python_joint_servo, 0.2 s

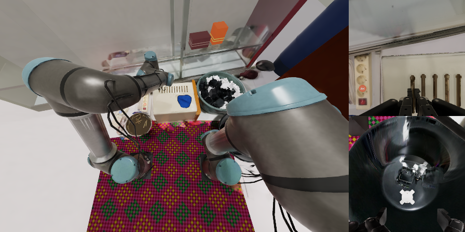R joints 16 -97 132 -125 -90 21, 227 -571 94, -1 0 -100, 100 -8 -1, 87. L joints 71 -59 97 -128 -92 -201, 630 160 22, -2 -3 -100, 4 -100 3, 7. Camera 67 9 747, 38 1 -93, 2 -100 -1
right.servo_j([0.279, -1.686, 2.300, -2.184, -1.576, 0.361])
right.gripper.move(0.087)
left.servo_j([1.233, -1.034, 1.700, -2.227, -1.605, -3.516])
left.gripper.move(0.007)

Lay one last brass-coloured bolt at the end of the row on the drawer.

right.gripper.move(0.088)
left.servo_j([1.234, -1.027, 1.706, -2.240, -1.605, -3.515])
left.gripper.move(0.000)
